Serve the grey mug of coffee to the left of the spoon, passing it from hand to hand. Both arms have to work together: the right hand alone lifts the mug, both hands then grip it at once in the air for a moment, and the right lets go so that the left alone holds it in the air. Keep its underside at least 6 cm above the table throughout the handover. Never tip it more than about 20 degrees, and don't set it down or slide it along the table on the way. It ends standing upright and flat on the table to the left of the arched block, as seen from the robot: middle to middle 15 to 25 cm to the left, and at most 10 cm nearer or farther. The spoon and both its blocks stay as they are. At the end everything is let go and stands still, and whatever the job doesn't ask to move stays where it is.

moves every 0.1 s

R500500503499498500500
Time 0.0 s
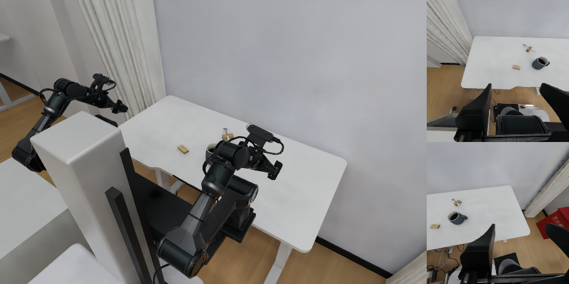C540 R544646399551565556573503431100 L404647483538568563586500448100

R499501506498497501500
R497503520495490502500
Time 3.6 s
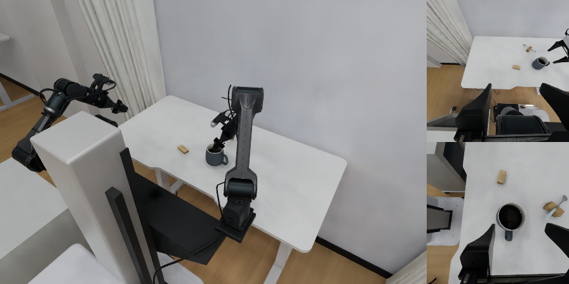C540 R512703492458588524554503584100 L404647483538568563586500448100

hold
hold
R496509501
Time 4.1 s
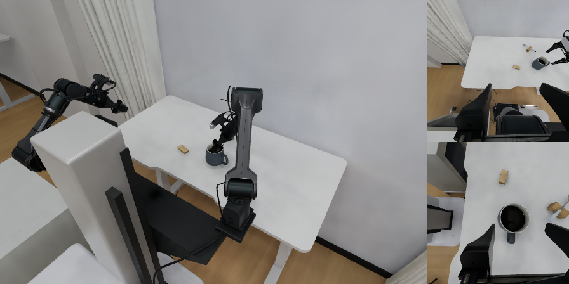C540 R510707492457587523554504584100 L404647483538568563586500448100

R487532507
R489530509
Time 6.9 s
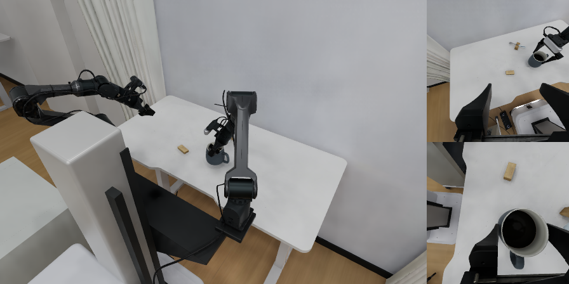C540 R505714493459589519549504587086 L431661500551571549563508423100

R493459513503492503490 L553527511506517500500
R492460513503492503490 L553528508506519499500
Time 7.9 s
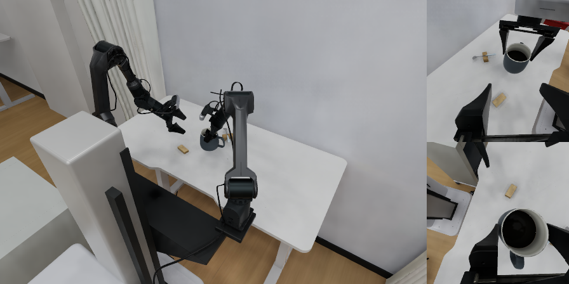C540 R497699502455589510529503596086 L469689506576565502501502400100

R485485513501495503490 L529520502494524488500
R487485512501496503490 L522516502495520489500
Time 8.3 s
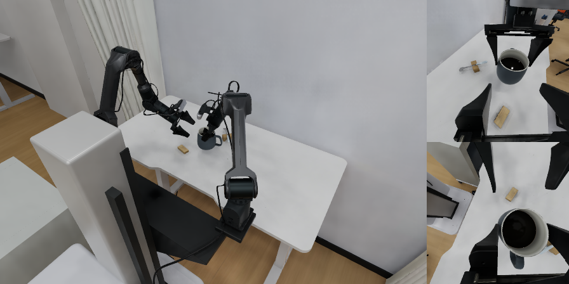C540 R494700504454589508524504597086 L475695508581556483481497402100

R495484506502499502490 L505501499499504497500
R496484506502500503490 L503499500
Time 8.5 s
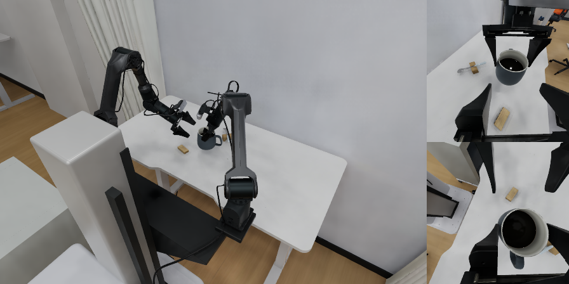C540 R494700504455589507524504597086 L475696508581556481479497402100

R496483505502500503490 L503499501
R496483505502500503490 L503499501
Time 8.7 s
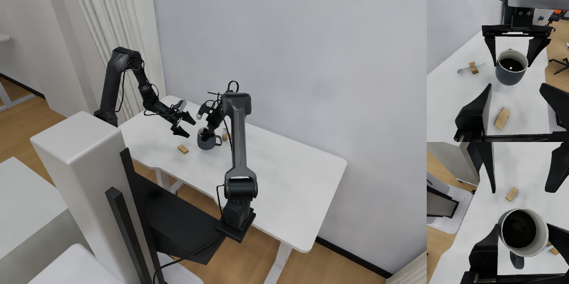C540 R494700504455589507524504597086 L475696508581555481479497402100

R496483505502500503490 L503498501
R497484505502500503490 L502499500
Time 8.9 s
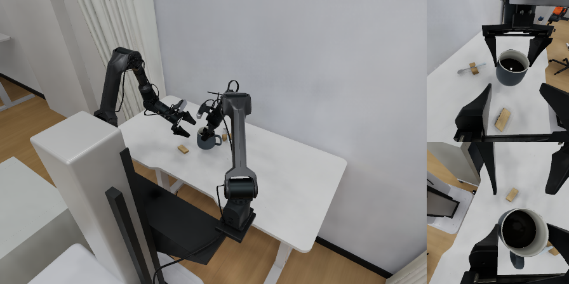C540 R494699504454589507523504597086 L476695508581555481479497402100

R498487505502501502490
R498490504
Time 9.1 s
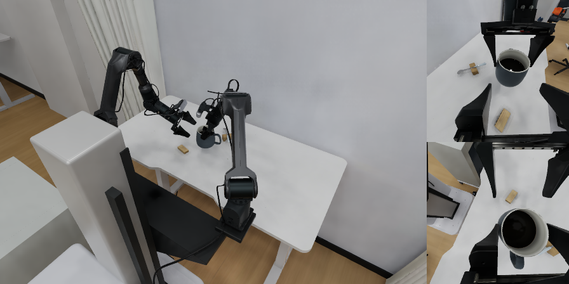C540 R493697504453588508523504597086 L476695508581555481479497402100

R499493503
R500497501
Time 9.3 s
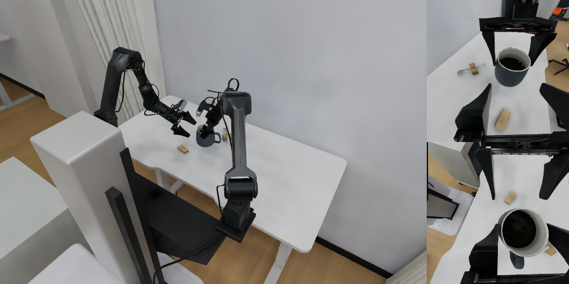C540 R493696505453588509524503597086 L476695508582555481479497402100

hold
hold
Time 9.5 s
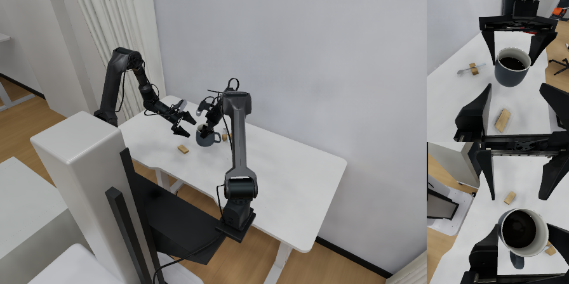C540 R493696505453588509524503597086 L476695508582555481479497402100

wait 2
L507502498501500500500
L514504496
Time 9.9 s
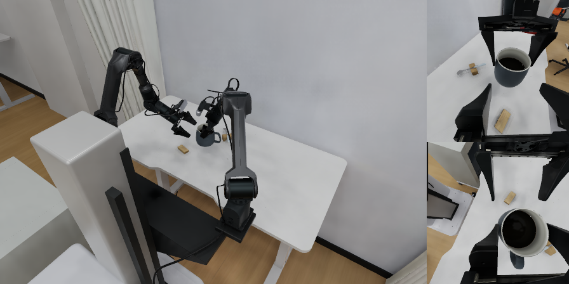C540 R493696505453588509524503597086 L477696507582554480478497402100

L524510493502500500500
L530515493
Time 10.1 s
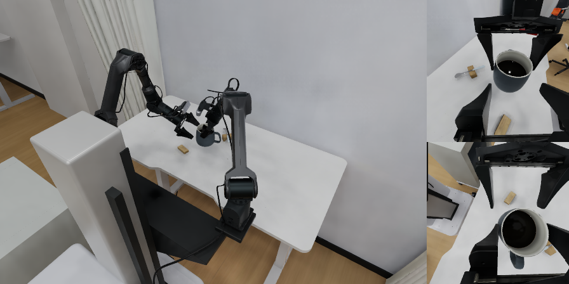C540 R493696505453588509524503597086 L481697506582554480477498403100

L530518494503499502500
L528518496503499502500
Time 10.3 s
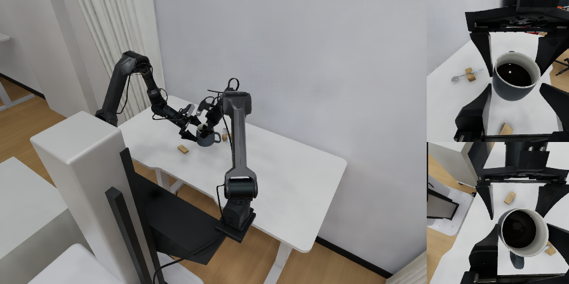C540 R493696505453588509524503597086 L486700504582554480477499403100

L522515498503499502500
L517513499
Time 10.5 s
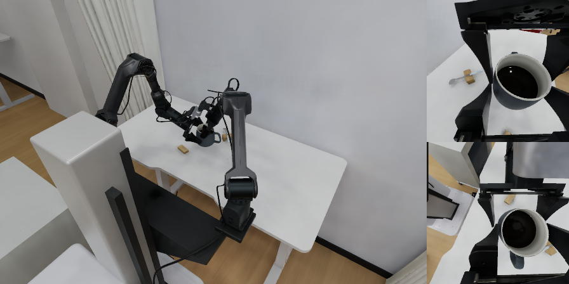C540 R493696505453588508524503597086 L490702504581555481477500403100

L511510500
L507507501
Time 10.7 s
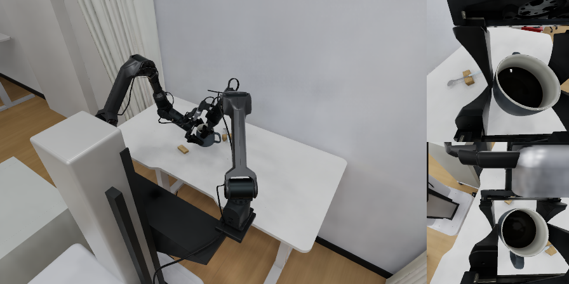C540 R493696505453588508524503597086 L492704503581555481477500403100

L503505501
L501503501
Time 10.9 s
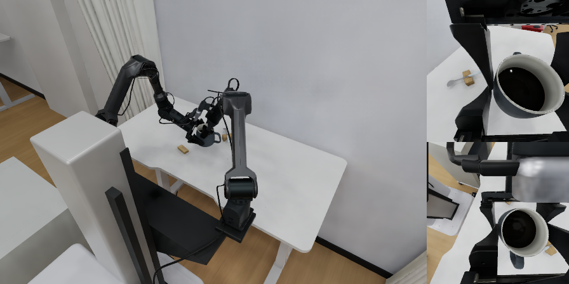C540 R493696505453588508524503597086 L492704503581555481478500403100

L501503501
L500502501
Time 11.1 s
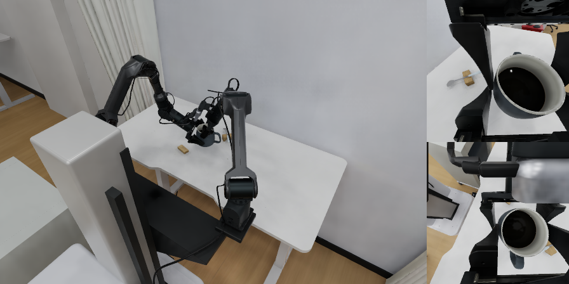C540 R493696505453588508524503597086 L492704503581555481478500403100

L500502501501499501460
L500501501501499501460
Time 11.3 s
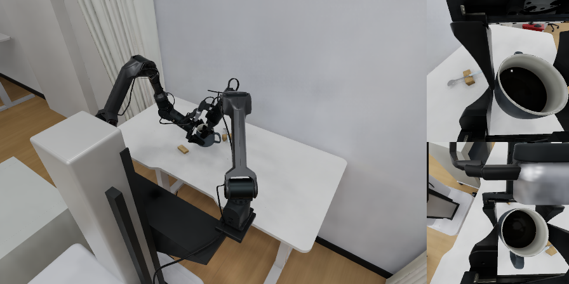C540 R493696505453588508523503597086 L492704504581556482478501402093

L500501500500500500460
L500501499500500500460
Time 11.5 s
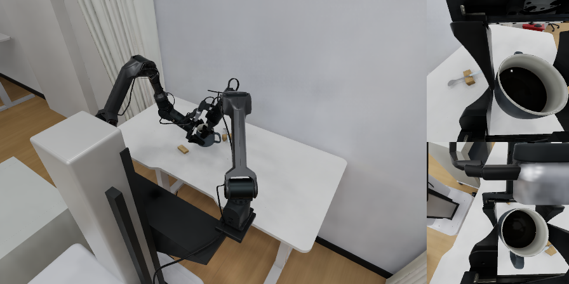C540 R493696505453588509523503597086 L492704504581556482478501402094

L500501499500500500460
hold
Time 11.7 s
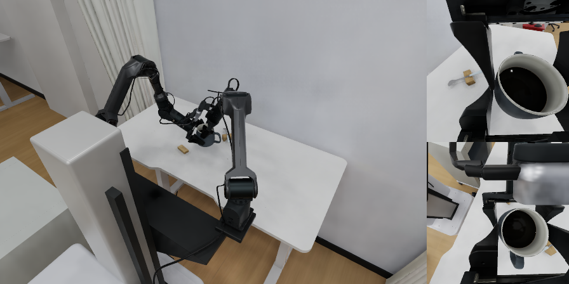C540 R493696505453588509523503597086 L492704504581556482478501402094

hold
hold
hold
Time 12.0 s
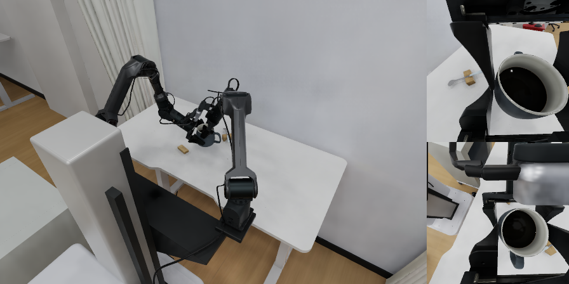C540 R493696505453588509523503597086 L493704504581556482478501402094

R499500500500500501515
R499500500500500501515
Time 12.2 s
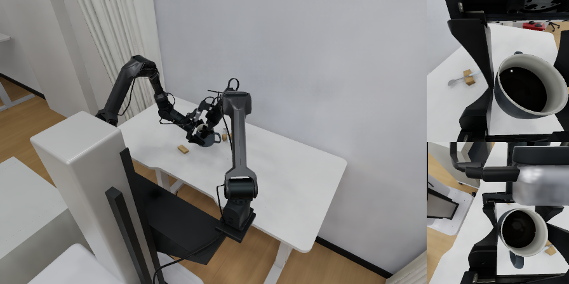C540 R493695505452587510524502597093 L492706504580557482478500402094

R499500500500500501512
R501507497 L503491501
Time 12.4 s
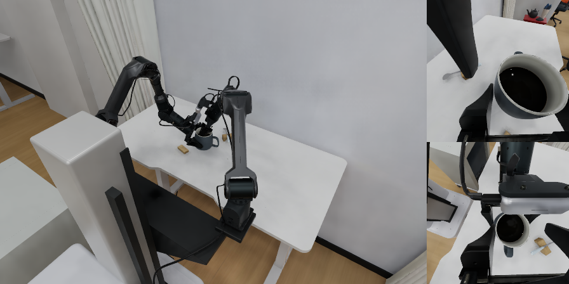C540 R492692506451587512525501597099 L490709503578560482478499402094

R502513495497498498500 L507483502500500494490
R502513495497498498500 L507484502500500494490
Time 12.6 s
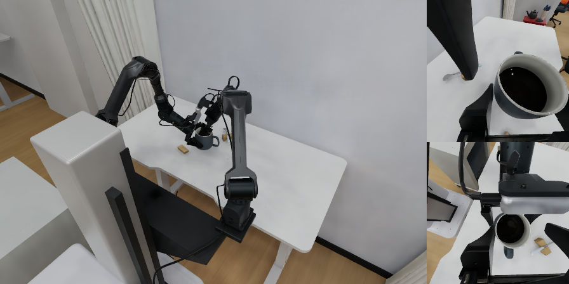C540 R492693507451587512525501597099 L491708503579559482478499402094

R502512495497499499500 L506486502500500495490
R503507495 L504491502
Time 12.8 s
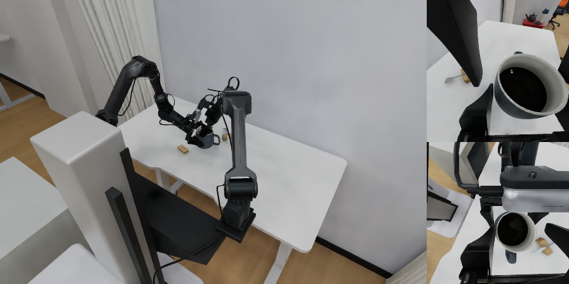C540 R492694506452587510524502597099 L492706503580557482478500402094

R504502496 L502495502
R510488495499502499500 L500498504
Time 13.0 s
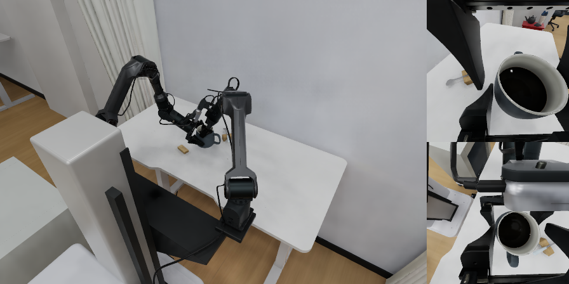C540 R492694506452587510524502597099 L492705503581556482478500403094

R515478494499504499500 L498500506500499501490
R522465493499507500500 L495500516500496501490
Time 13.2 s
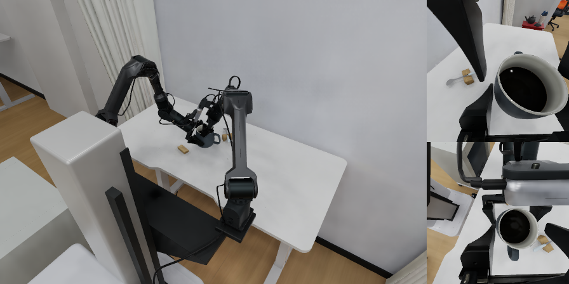C540 R495691505452587510526503596099 L492705503581556482478500402094

R526456494500509500500 L491499526500494501490
R525458493500509500500 L485499543500490501490
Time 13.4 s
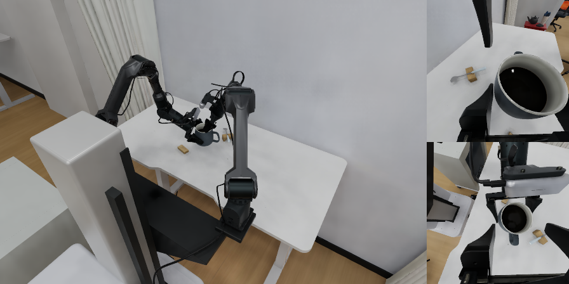C540 R498684504453587513531503595099 L490705507581556485481500402094

R522463492500508500500 L481499555500488501490
R514476493499505500500 L478500563500485501490
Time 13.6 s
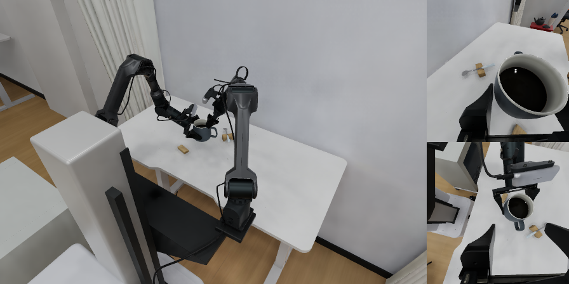C540 R502678504453587515535502594099 L487704516583556491489500401094

R509485494 L476502567500484501490
R505493496 L475507567500484501490
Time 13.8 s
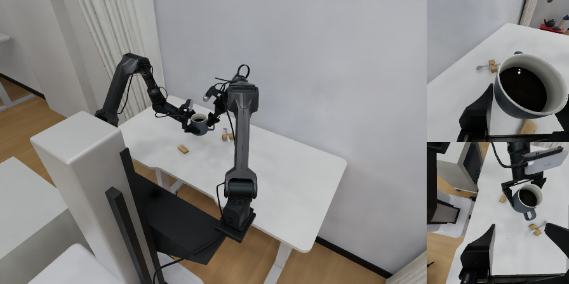C540 R502677503453587515536503593099 L483703528584555499498501400094

R504495497 L475512566500484502490
R504495498 L475522561499485502490
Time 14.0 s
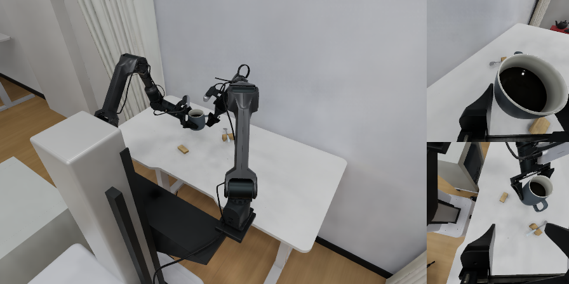C540 R502677503453587515536503593099 L479705538584555507507501400094

R504495498 L477529557499486503490
R503495499 L481537545499489503490
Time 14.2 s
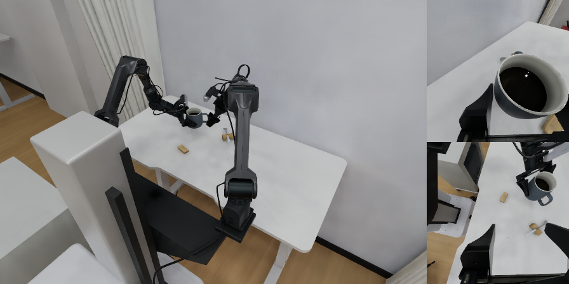C540 R503677503453587515536503593099 L476709547583555512514501401094

R503495499 L485543535498491502490
R503496499 L490541522499494502490
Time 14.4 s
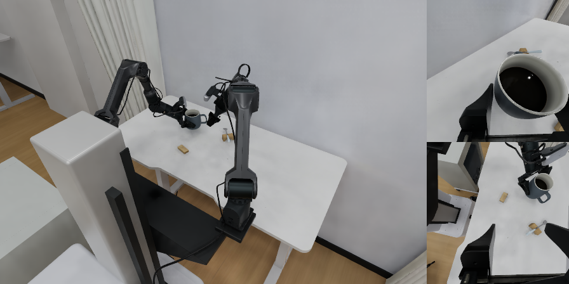C540 R503676503454587515536503593099 L473716552581556515519500402094

R502498499 L494538514499496502490
L497527508
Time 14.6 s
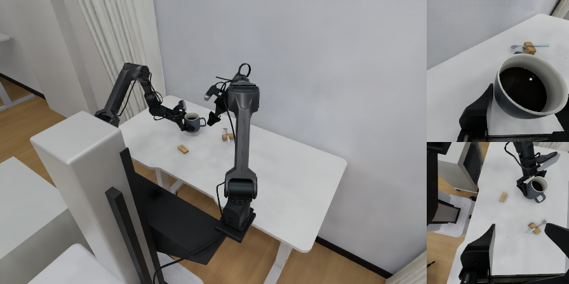C540 R503676503454587515537503593099 L472722553581557516520499402094

L499520507
L499511506
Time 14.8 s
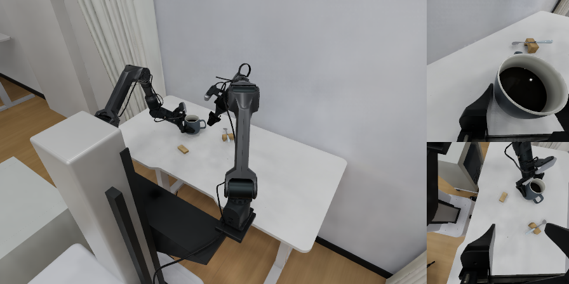C540 R503676503454587515537503593099 L472725553580557516520499402094

L500506505
L500503505
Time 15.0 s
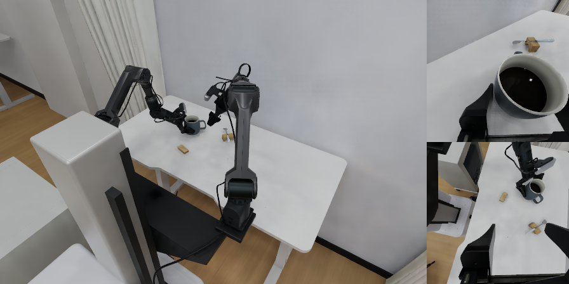C540 R503676503454587515537503593099 L472725553580557516520499402094

L500502504
L500502504
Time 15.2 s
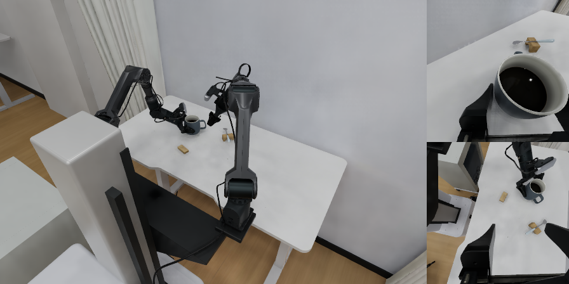C540 R503676503454587515537503593099 L472725554580557516521499402094

L500503504
L499503503
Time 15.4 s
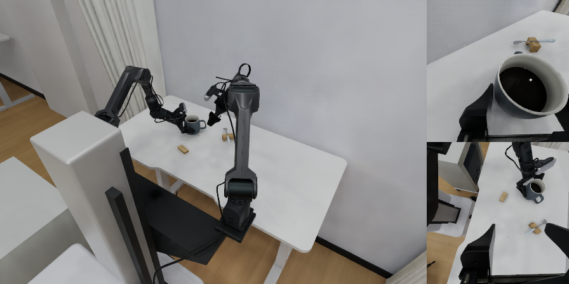C540 R503676503454587515537503593099 L472726554580557517521499402094

L499502502
hold
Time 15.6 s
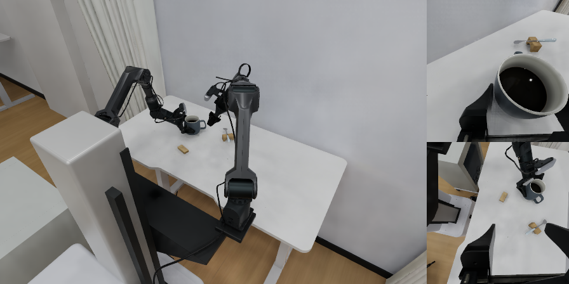C540 R503676503454587515537503593099 L472726554580557517521499402094

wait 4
L500502500
L500504500
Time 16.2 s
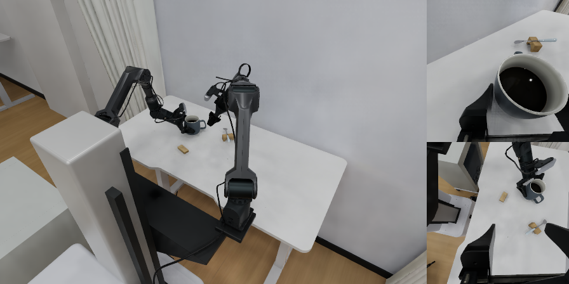C540 R503676503454587515537503593099 L472726554580557517521499402094

L500505500
L500504499
